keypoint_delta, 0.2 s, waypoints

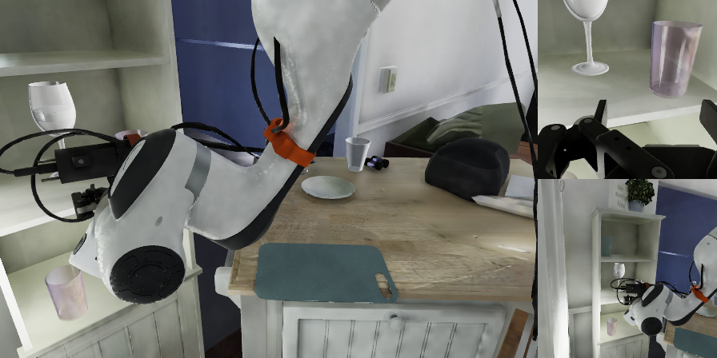R -265 267 584, -44 12 89, 90 -1 44, 85. Camera 496, 0 40 92, 100 0 0

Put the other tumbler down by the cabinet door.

R517470531504506507517506502
